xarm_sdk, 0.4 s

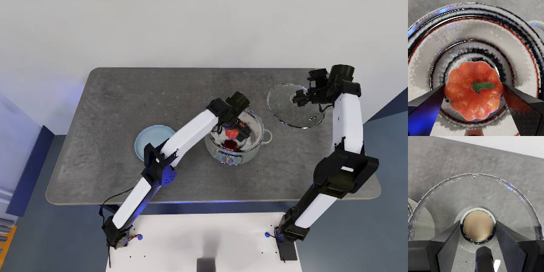R 467 -389 233, 60 16 -78, 24 -97 -1, 46. L 385 -131 140, 30 -33 -90, -75 -67 -1, 76. Camera -82 18 876, 51 -3 -86, -2 -100 2
right.set_servo_cartesian([466.6, -389.5, 232.8, -179.3, -38.7, 13.4])
right.set_gripper_position(440)
left.set_servo_cartesian([385.3, -131.2, 139.7, -179.6, -26.3, -48.4])
left.set_gripper_position(736)

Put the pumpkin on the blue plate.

right.set_servo_cartesian([466.5, -389.4, 232.9, -179.4, -38.7, 13.5])
right.set_gripper_position(0)
left.set_servo_cartesian([381.2, -94.6, 199.6, -179.6, -28.0, -44.6])
left.set_gripper_position(341)
